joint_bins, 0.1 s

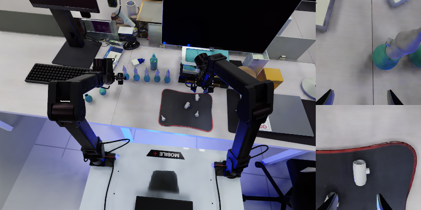R joints 22 110 91 -64 2 26, 364 -162 75, 8 0 -100, -7 -100 0, 41. L joints 4 93 54 -8 10 0, 425 297 60, 63 -14 -76, -6 -99 14, 55. Camera -156 32 819, 49 2 -87, 7 -100 1

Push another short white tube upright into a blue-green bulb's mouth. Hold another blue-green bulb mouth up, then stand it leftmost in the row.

128 128 128 128 128 128 121 130 132 141 107 126 125 160
